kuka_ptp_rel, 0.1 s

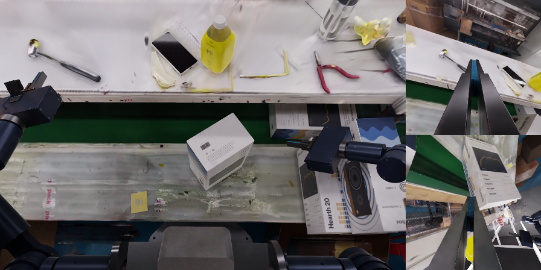R joints 22 21 141 119 123 -24 -24, 385 -296 367, 33 71 -62, -78 58 25, 0. L joints -28 50 -36 -107 117 -105 110, 463 394 638, 93 0 -37, 11 -96 27, 0. Camera 74 -10 1261, 36 0 -93, 0 -100 0

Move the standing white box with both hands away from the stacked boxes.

R: PTP_REL {A1 -2.14, A2 1.40, A3 1.61, A4 -1.07, A5 0.68, A6 1.00, A7 -0.39}
